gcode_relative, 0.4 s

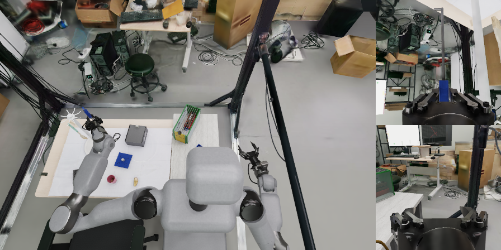R 412 -324 130, 93 25 -28, 26 -97 -2, 88. L 491 625 351, 74 58 -35, -62 79 1, 18. Camera -105 30 1365, 47 1 -88, 1 -100 -1

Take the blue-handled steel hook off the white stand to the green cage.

T2 G91 G1 X2.5 Y-3.6 Z0.8 A0.0 B0.0 C0.0 S4.0
